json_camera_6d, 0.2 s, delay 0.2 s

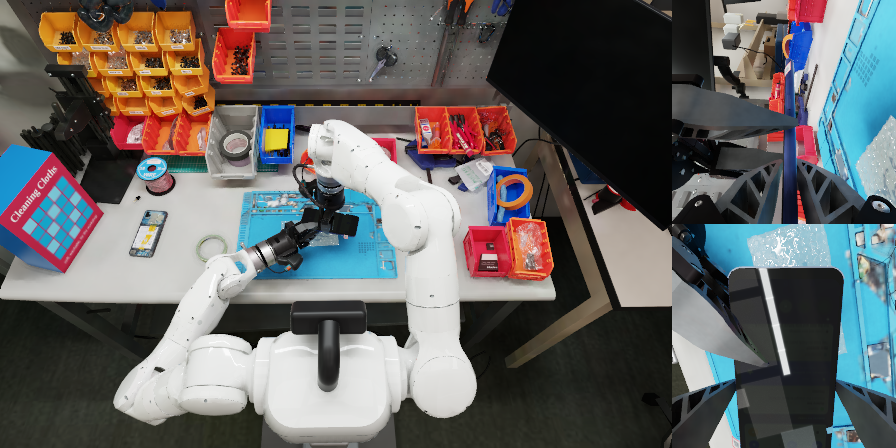R -11 -8 1157, -3 60 80, 19 -78 59, 75. L -49 3 1157, 83 -44 35, -2 60 80, 9. Camera 1087, 1 -53 -85
{"right": {"position": [-0.011, -0.008, 1.157], "rotation": [-0.981, -0.172, 0.095, 0.194, -0.782, 0.592], "gripper": 0.075}, "left": {"position": [-0.049, 0.003, 1.157], "rotation": [0.563, 0.668, -0.487, -0.023, 0.601, 0.799], "gripper": 0.009}}

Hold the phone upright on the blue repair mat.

{"right": {"position": [-0.011, -0.008, 1.157], "rotation": [-0.981, -0.171, 0.095, 0.194, -0.783, 0.591], "gripper": 0.079}, "left": {"position": [-0.049, 0.005, 1.161], "rotation": [0.564, 0.670, -0.483, -0.035, 0.604, 0.796], "gripper": 0.000}}
